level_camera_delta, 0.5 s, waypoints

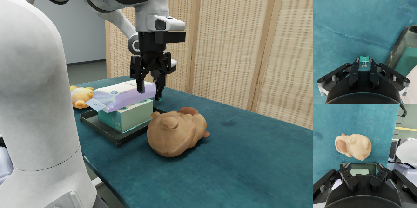R -12 161 524, 0 100 0, -68 -1 -73, 85. L 10 317 880, 2 100 0, -40 1 -92, 29. Camera 364, 0 38 92, 100 0 0

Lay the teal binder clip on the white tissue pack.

R500500500500500500501 L489490496500502502471
